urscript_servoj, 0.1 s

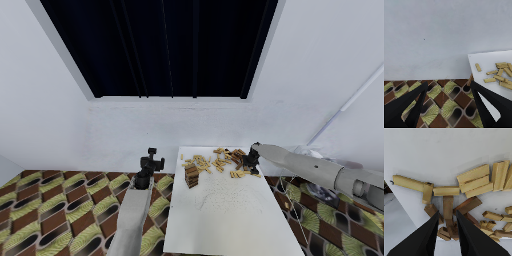R joints -64 -52 92 75 53 46 42, 635 -352 39, 10 -1 -99, 9 100 0, 34. L joints -8 10 4 -116 1 46 1, 581 303 187, 89 8 -46, 1 -99 -15, 89. Torso joints -485. Base. Camera 154 61 769, 79 1 -61, 1 -100 0
servoj([-1.1115, -0.9097, 1.5984, 1.3174, 0.9242, 0.8007, 0.7407]) # right
rq_move(159) # right
servoj([-0.1416, 0.1819, 0.0641, -2.0242, 0.0252, 0.7956, 0.0228]) # left
rq_move(3) # left
set_torso([-0.485])
set_base([0.000, 0.000, 0.0000])

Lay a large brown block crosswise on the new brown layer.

servoj([-1.1070, -0.9039, 1.5984, 1.3050, 0.9279, 0.8007, 0.7330]) # right
rq_move(155) # right
set_base([0.000, 0.000, 0.0002])
